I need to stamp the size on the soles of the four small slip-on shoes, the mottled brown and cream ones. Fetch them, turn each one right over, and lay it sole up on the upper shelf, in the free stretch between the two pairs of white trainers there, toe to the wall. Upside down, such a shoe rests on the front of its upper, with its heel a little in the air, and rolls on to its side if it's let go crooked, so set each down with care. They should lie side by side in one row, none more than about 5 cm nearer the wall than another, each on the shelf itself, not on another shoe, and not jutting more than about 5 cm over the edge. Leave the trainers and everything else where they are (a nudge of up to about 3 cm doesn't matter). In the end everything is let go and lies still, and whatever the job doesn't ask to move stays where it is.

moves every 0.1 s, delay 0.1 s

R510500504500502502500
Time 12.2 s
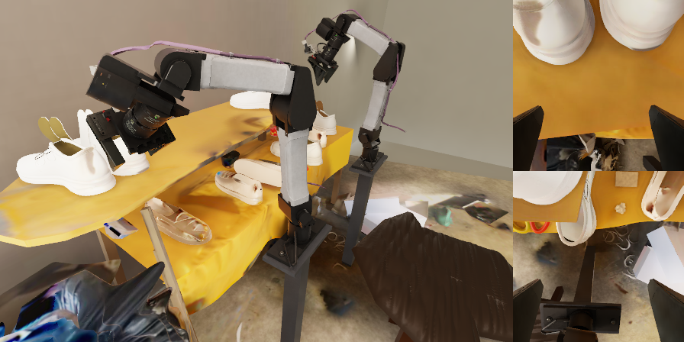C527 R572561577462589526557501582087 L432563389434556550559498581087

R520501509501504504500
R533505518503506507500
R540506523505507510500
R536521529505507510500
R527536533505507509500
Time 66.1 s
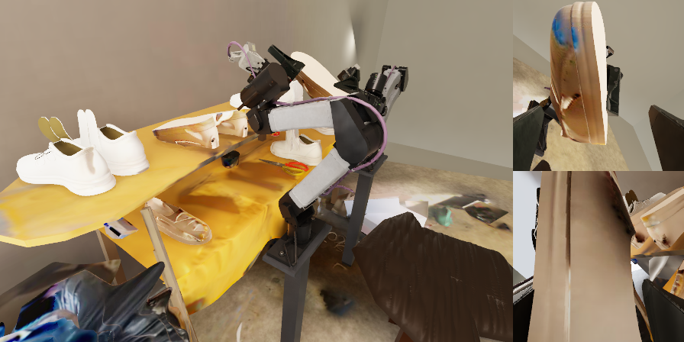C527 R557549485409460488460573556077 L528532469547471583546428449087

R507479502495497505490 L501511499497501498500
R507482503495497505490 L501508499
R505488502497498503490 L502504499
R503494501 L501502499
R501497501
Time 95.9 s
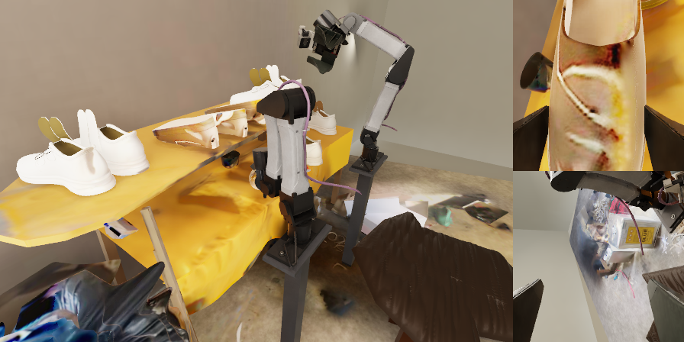C527 R558528507443527422490591539086 L518619486528516595564570469074

R498501501 L550440506521512521490
R498501501 L550436498523513521490
R498501501 L546432488527514521490
R499501501 L544427482531515521490
L533426475533514522490
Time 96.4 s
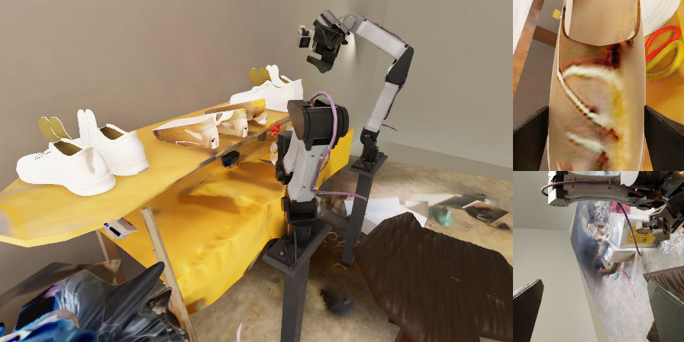C527 R557528507444527422490592539086 L536599486542503591543587477074

L525427470534513522490
L510421470535510523490
L502418471535510523490
L494418475531507523490
L493418476528506524490
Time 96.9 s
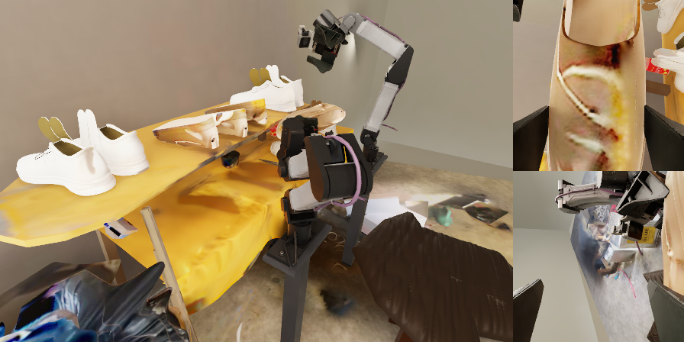C527 R557528507444527422490592539086 L539574478552482584520598508074

L496429477523506523490
L497438479519505521490
L500451482514504518490
L500461486510503515490
L501469489508503512490
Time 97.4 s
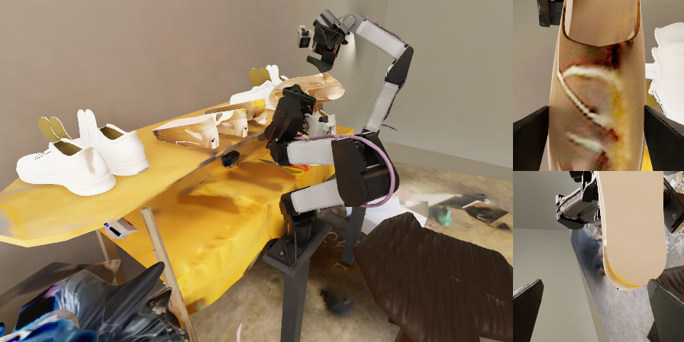C527 R557528507444527422490592539086 L533550472557475578497595533074

L501473491507502509490
L502481493505501506490
L503486494504501505490
L503486494504500504490
L502486495505500504490
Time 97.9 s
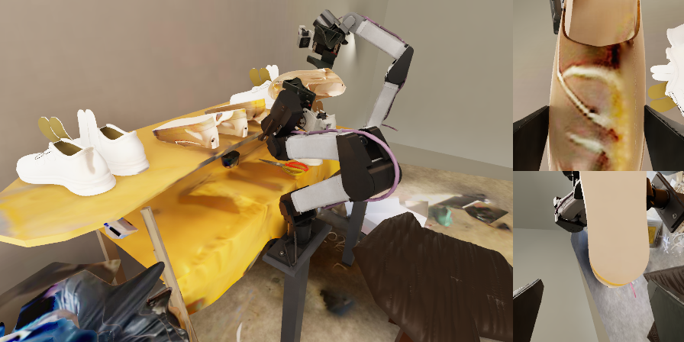C527 R557528507444527422490592539086 L533546470560476576492593535074

L502485495506499504490
L502485494506499504490
L501489496504499503490
L501492496503499502490
L500495498
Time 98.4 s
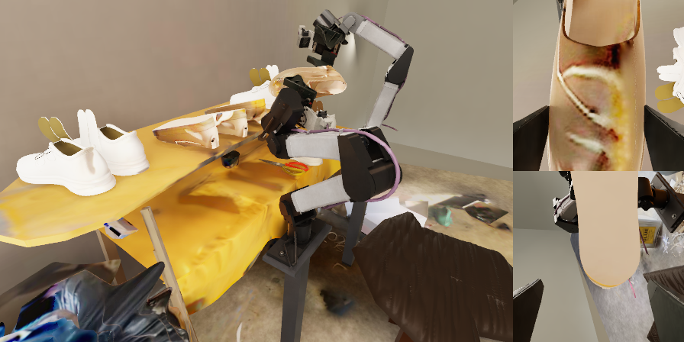C527 R557528507444527422491592539086 L533543470561476576490592538074

L500498499
hold
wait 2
R500503499499500502500
R501505499498501503500
R507512487497501503500
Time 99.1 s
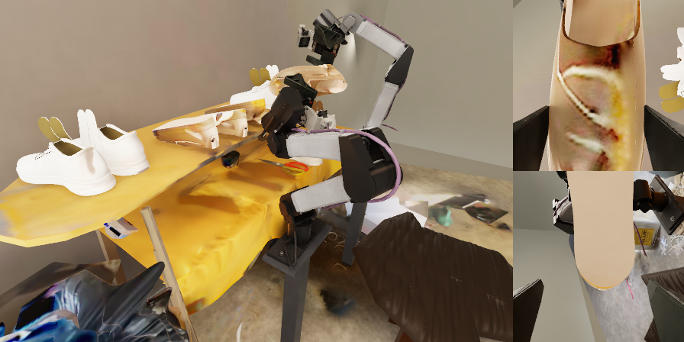C527 R556528507443527422488591540086 L533542469561475576489592539074

R514516476495501501500
R514518466494501498500
R509519463493501495500
R494519468493502492500
R483518474494504489500
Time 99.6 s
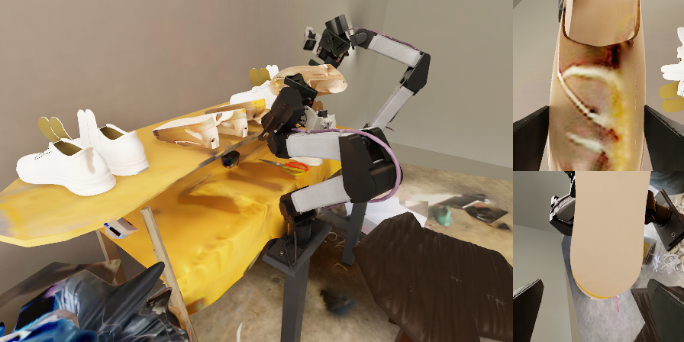C527 R559532497441518421474588539086 L533542469561475576489592539074

R474515479496505489500
R472513482497505491500
R477513489498504492500
R482511489498504494500
R485509488499503496500
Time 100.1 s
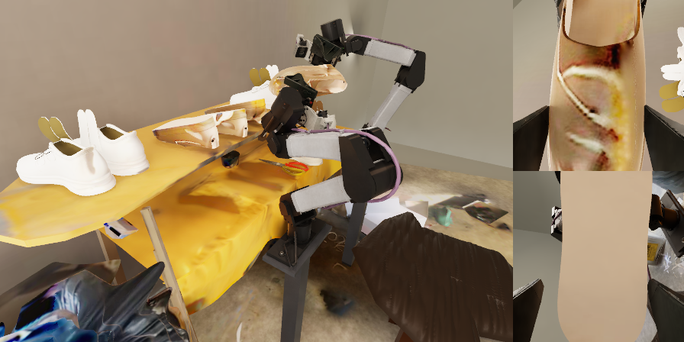C527 R551536490441519422481591537086 L533542469561475576489592539074

R489508489499502497500
R490510490499502496500
R492508490499501497500
R493509489499501497500
R494509491499501497500
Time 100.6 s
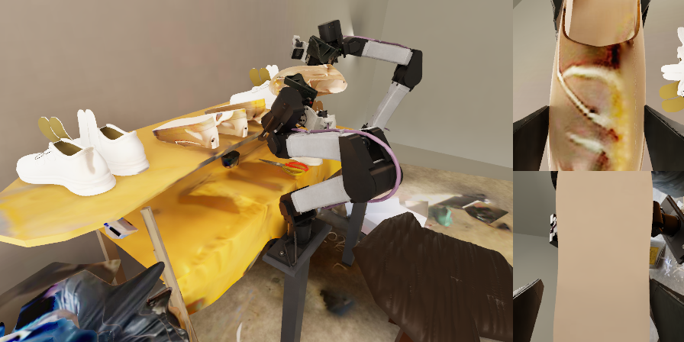C527 R547536486440520422482591537086 L533542469561475576489592539074

R494509491499501497500
R494510490499501497500
R495511490499500497500
R496511492499501496500
R497511495499501496500
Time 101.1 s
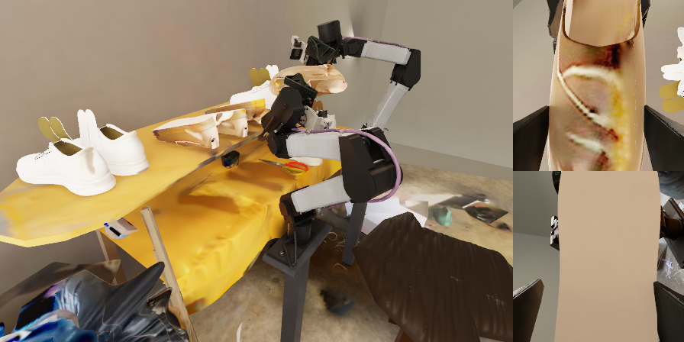C527 R546536483440519422481591537086 L533542469561475576489592539074

R498510496499501496500
R499510496499500497500
R499510496499500497460
R499510496499500497460
R501507496499500497460
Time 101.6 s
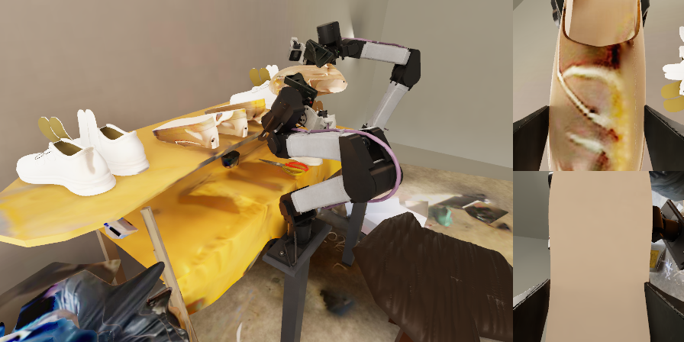C527 R545537483439519423482591537072 L533542469561475576489591539074

R501506496500499497460
R501506496500499497460
R501506496500499497490
R501506496500499497490
R501506496500499497490
R501506496500499497490
R502506496500499497490
R501506496500499497490
R501506496500499497490
R501506496500499497490
R502506496500499497490 L500501500500500500514
R502505496500499497490 L500501500500500500514
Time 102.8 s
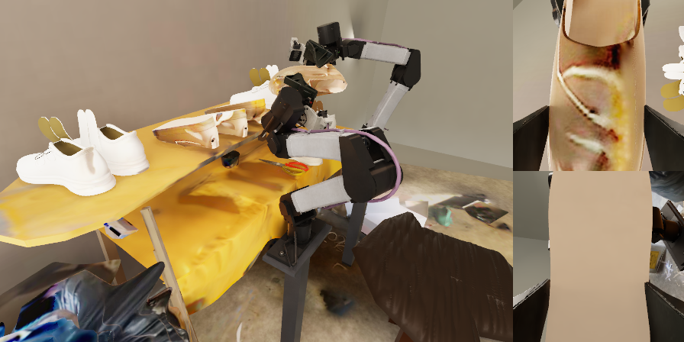C527 R545537483439519423482591537072 L533542469560475576489591539074

R502506496500499497490 L501501500500500500512
R501502498 L501502500
R501502499 L501502500
hold
hold
hold
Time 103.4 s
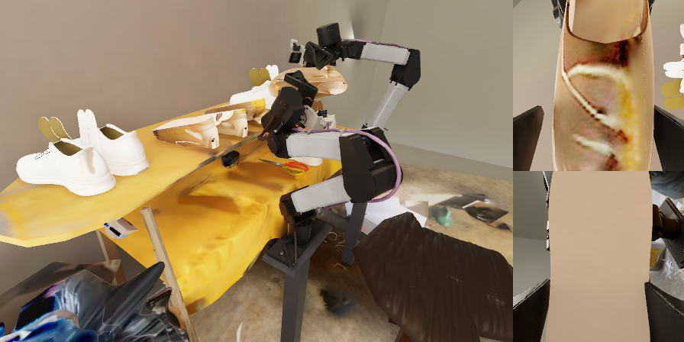C527 R545539483439521423484591537072 L533542469560475576489591539087

hold
R505498509
R510495518
R520488534
R526481548500500503490 L499498500
R523473554503503508490 L498497499
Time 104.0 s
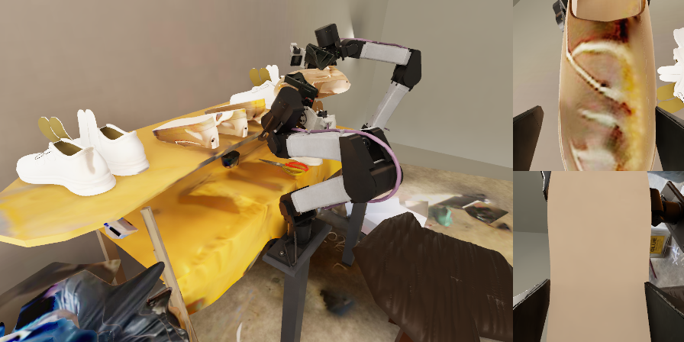C527 R549540488443524421491594534072 L533543469561476576489592537087

R518469553507504512490 L499498499
R497466542517509516490
R478462530525511520490 L500505502497502499500
R467462525531515520490 L500506502496502499500
R463467528533520516490 L501507503496502498500
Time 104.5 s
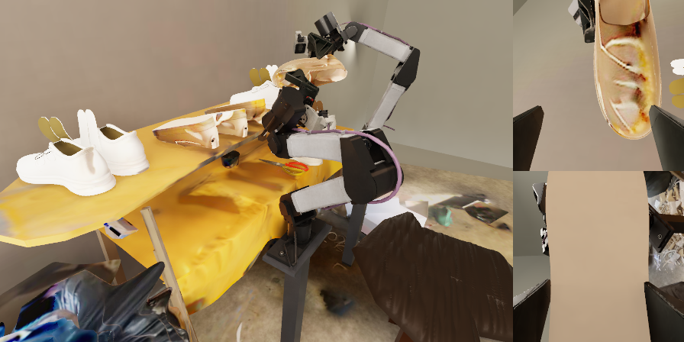C527 R548533506433532433497589546072 L533540468559473576487590542087

R460476531534522513490 L501507503496503498500
R456482535535524511490 L501505502497502499500
R456491537535525508490 L501505502497502499500
R457494539536525506490 L502503500
R459497541536525505490 L501502500
